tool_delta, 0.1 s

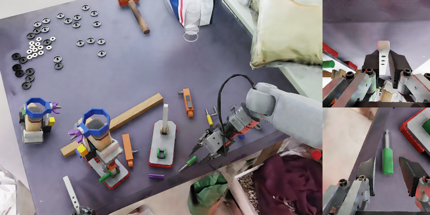R 111 1002 455, -61 74 -27, -63 -26 73, 34. L -246 991 289, -29 77 56, -89 0 -46, 15. Camera 1030, 0 84 55, 100 0 0

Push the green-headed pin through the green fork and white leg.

R501501507500500500499 L496497498501499500486
